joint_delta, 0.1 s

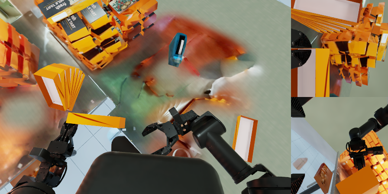R joints 9 -30 31 -95 -17 10 83, 114 5 199, -45 89 -9, 78 34 -53, 105. L joints 58 60 -17 -106 39 -47 20, 234 330 217, 93 -16 -33, -12 -98 13, 2. Camera 150 1 973, 24 -1 -97, -2 -100 0

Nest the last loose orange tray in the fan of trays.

R500500500500500500500499 L505488520535409490540498
